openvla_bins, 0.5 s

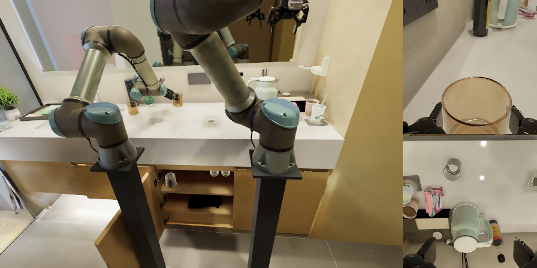R 350 -436 845, 9 53 84, -99 -4 13, 88. L -172 -262 1427, 86 37 35, 13 50 -86, 72. Camera 574, -6 -86 -50

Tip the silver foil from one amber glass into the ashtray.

128 128 128 128 128 128 255 127 148 143 130 137 111 93
